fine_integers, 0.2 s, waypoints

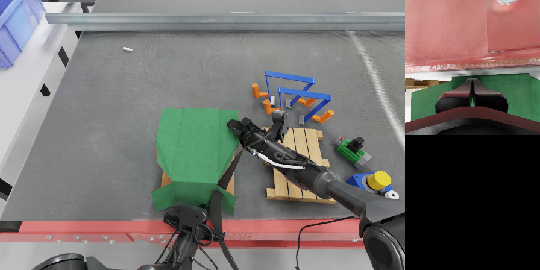R 425 -137 157, 81 54 -24, 5 34 94, 3. L 249 -29 19, 80 -37 -47, 42 91 0, 0. Camera 0 -9 746, 57 -5 -82, -10 -99 -1
42481,-13748,15703,7251,18962,12970,286,24870,-2912,1865,4522,20262,-2687,0

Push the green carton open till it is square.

42102,-13496,15171,7196,19063,13004,0,25076,-2776,2025,4454,20213,-2679,0
